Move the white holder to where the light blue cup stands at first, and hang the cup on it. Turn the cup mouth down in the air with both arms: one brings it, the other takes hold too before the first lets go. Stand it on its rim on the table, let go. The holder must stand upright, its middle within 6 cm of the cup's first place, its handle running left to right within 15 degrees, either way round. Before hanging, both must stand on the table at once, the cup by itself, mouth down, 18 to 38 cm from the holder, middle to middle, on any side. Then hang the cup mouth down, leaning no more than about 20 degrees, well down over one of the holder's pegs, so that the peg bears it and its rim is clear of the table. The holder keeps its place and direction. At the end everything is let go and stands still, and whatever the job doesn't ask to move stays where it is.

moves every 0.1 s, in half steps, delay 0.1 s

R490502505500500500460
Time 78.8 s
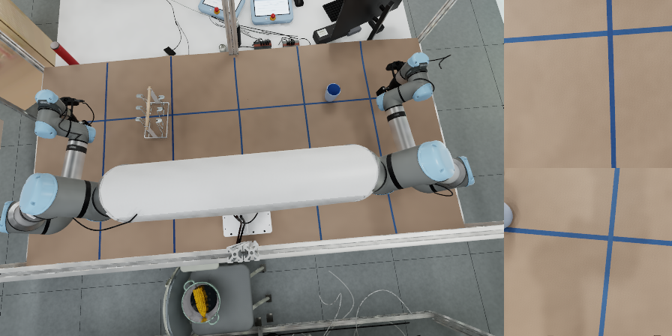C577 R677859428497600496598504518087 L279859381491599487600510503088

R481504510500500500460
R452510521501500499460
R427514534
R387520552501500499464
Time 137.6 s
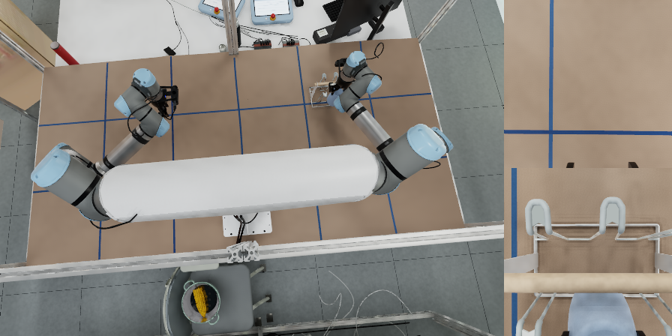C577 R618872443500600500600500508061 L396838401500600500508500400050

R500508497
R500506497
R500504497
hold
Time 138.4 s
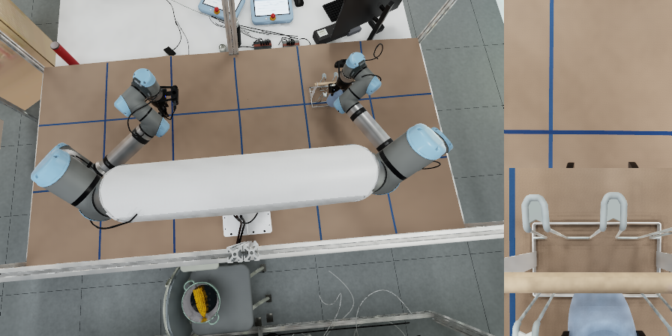C577 R618874442500600500600500509061 L396838401500600500508500400050

R500494500500502500510
R500494500500500500510
R501486501500500500510
R501480501
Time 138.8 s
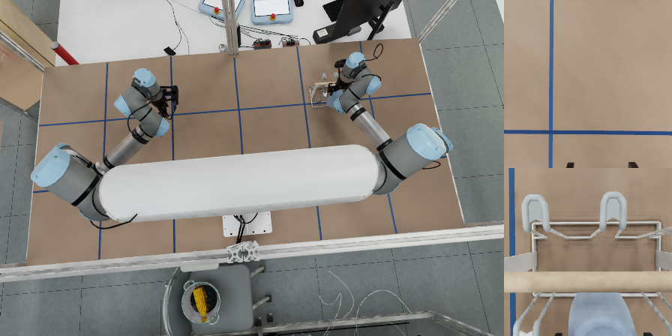C577 R618874442500600500600500508072 L396838401500600500508500400050

R501452501
R500428500
R501398493
R501376484
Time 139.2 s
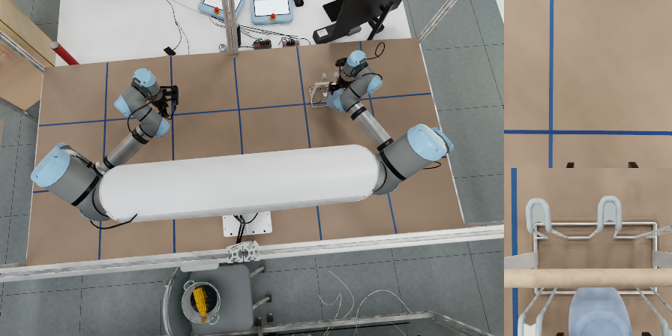C577 R618869442500600500600500508071 L396838401500600500508500400050

R502374477
R501380472
R501404474
R500428479
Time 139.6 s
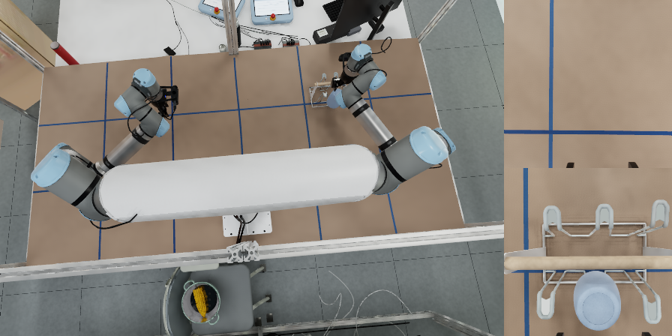C577 R618855440500600500600500508071 L396838401500600500508500400050

R499452486
R500472492
R500484497
R500490500
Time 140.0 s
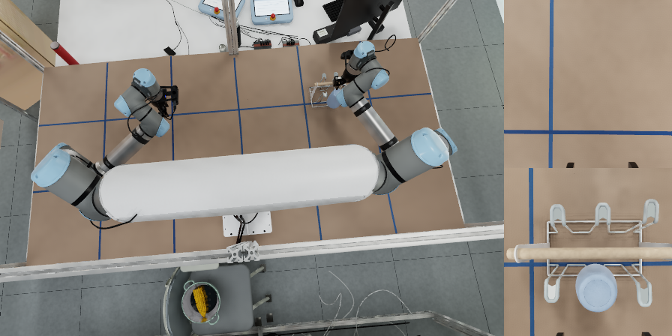C577 R618848437500600500600500508071 L396838401500600500508500400050

R500494500
R499496501
hold
hold
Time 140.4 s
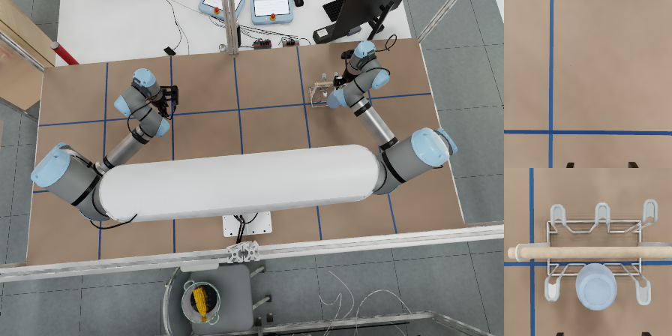C577 R618848437500600500600500508071 L396838401500600500508500400050

hold
hold
hold
hold
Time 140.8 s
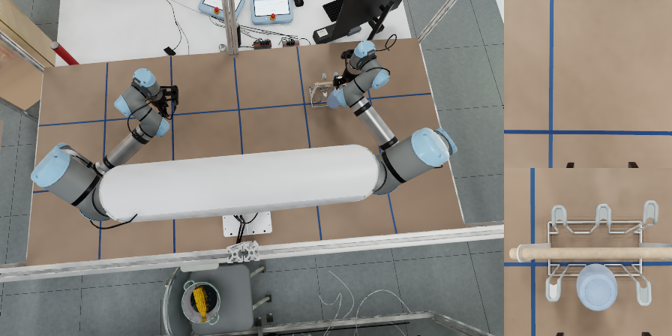C577 R618847437500600500600500508071 L396838401500600500508500400050

hold
hold
hold
hold
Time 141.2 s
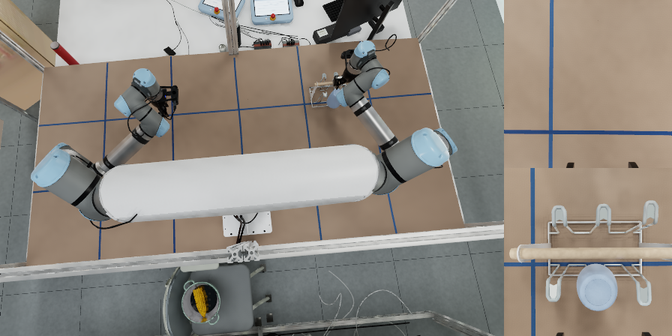C577 R618847437500600500600500508071 L396838401500600500508500400050

hold
hold
hold
hold
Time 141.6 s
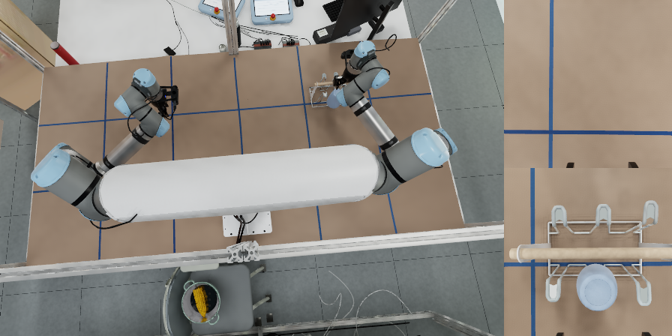C577 R618847437500600500600500508071 L396838401500600500508500400050

done
